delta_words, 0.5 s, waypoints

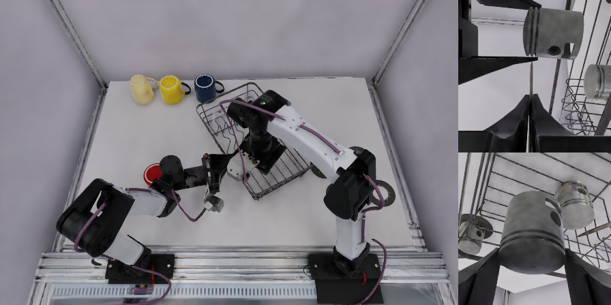R 81 764 442, 0 100 0, -81 0 59, 58. L -14 766 427, 98 1 20, 1 100 -8, 2. Camera 954, -3 86 51, 100 3 0

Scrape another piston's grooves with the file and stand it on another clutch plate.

R near 2 tipright 1 close 41 L right 1 down 2 near 3 tipnear 1 close 2
